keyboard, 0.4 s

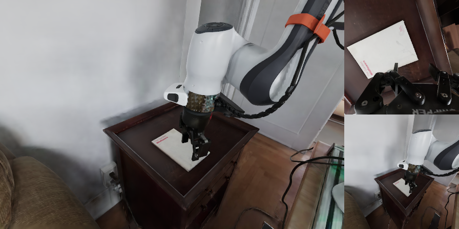R 79 358 381, 0 100 7, 35 7 -93, 72. Camera 675, 4 52 85, 100 -7 0

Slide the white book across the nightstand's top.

> a39 f10 w6 k2 q16 z7
